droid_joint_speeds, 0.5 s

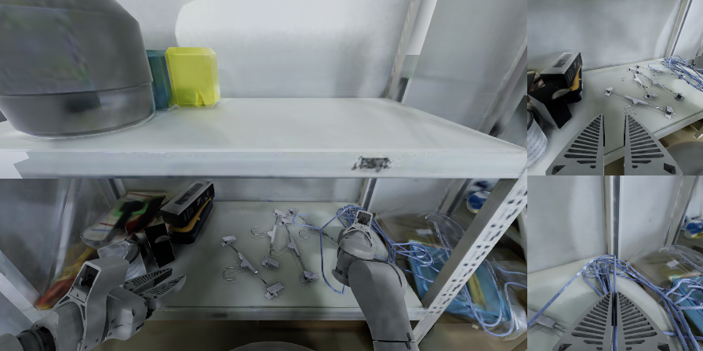R joints -58 7 -4 -122 13 -49 -43, 588 -317 68, 75 -44 -49, -50 -86 0, 4. L joints 103 6 -36 -168 -15 55 -38, 350 234 159, 78 -33 -53, -38 -92 1, 35. Base. Camera 34 23 617, 87 0 -50, 0 -100 0

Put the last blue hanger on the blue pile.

[0.07, -0.16, 0.48, -0.02, 0.14, -0.12, 0.18, 1.00, 0.00, 0.00, 0.00, 0.00, 0.00, 0.00, 0.00, 0.71, 0.000, 0.000, 0.000]
